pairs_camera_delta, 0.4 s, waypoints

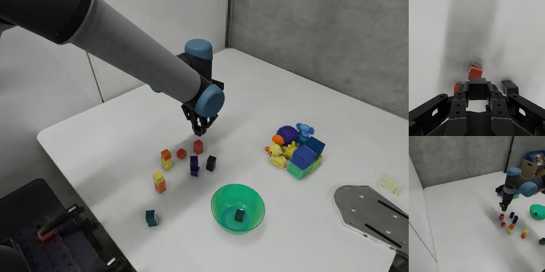R -18 -28 880, -1 73 68, 84 37 -39, 24. Camera 707, 1 -73 -68

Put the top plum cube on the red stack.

position x=-3 y=+2 z=+7 rotation rx=-0.1 ry=+0.2 rz=+0.6 grip=-24
